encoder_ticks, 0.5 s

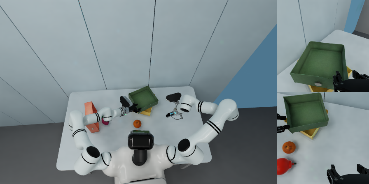R joints 65 35 -156 -119 86 51 52, 315 -265 252, 24 4 -97, 18 -98 0, 62. L joints -57 -84 158 81 -32 -10 -47, 440 -25 171, 44 -63 -64, -81 -59 3, 40. Camera -153 10 1371, 52 -3 -85, -8 -100 -1
2790,2451,269,700,3032,2632,2640,62,1396,1093,3842,2969,1687,1932,1509,40

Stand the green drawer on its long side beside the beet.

2790,2451,269,700,3032,2632,2640,62,1251,1069,4021,2806,1613,2145,1469,40
